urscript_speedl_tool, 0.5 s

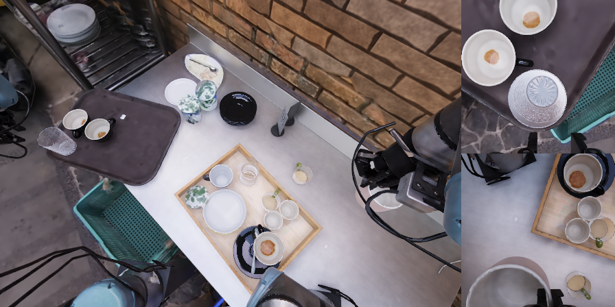R 293 437 122, 3 100 -2, -86 4 51, 7. L -655 588 319, -3 99 9, 25 10 -96, 34. Camera 766, 0 92 40, 100 0 0

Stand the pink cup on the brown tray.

speedl(in_tool([-0.050, 0.083, 0.005, 0.00, -0.01, -0.45]), a=5) # right
rq_move(254) # right
speedl(in_tool([0.000, 0.001, 0.001, 0.00, 0.00, 0.00]), a=5) # left
rq_move(157) # left
